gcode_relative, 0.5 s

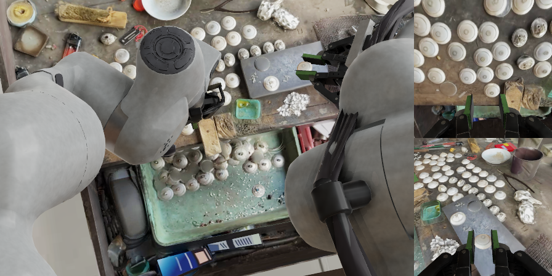R 504 -181 37, 37 78 -50, 90 -43 0, 27. L 415 54 35, 0 0 -100, 19 -98 0, 40. Camera 118 30 1101, 24 -2 -97, -8 -100 0

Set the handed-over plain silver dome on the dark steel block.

T1 G91 G1 X0.0 Y0.0 Z0.0 A0.0 B0.0 C0.0 S4.4
T2 G91 G1 X-0.8 Y0.5 Z-0.7 A0.0 B0.0 C0.0 S40.1
